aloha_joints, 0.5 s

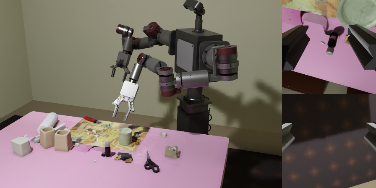R joints 135 -27 -88 -123 84 129 11, 312 -465 144, 30 1 -95, 65 -74 20, 82. L joints 6 100 -4 -64 -53 107 34, 491 172 140, 48 33 -81, -81 54 -25, 49. Camera 946 1736 869, -33 -88 -34, -94 35 0
[0.101, 1.739, -0.063, -1.117, -0.926, 1.864, 0.588, 0.59, 2.360, -0.469, -1.538, -2.151, 1.471, 2.253, 0.194, 0.99]

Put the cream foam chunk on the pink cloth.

[0.169, 1.789, -0.164, -0.992, -0.784, 1.694, 0.172, 0.58, 2.360, -0.469, -1.538, -2.151, 1.471, 2.253, 0.194, 0.99]
